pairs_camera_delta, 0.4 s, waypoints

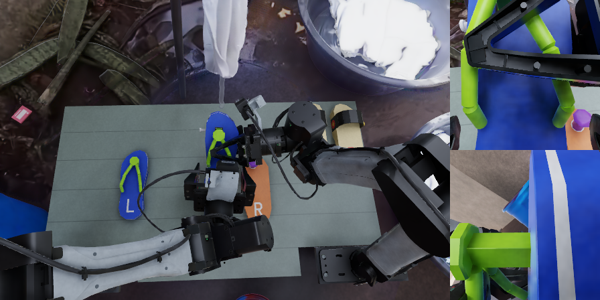R -17 -4 618, -99 13 1, -3 -30 95, 49. L -10 45 639, 2 -73 68, 100 6 3, 97. Camera 883, 2 -31 -95

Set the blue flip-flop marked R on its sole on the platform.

R: position x=+0 y=+0 z=+0 rotation rx=+0.0 ry=-0.1 rz=-0.1 grip=-41 | L: position x=-5 y=-3 z=+2 rotation rx=+0.3 ry=-0.9 rz=+0.1 grip=+1
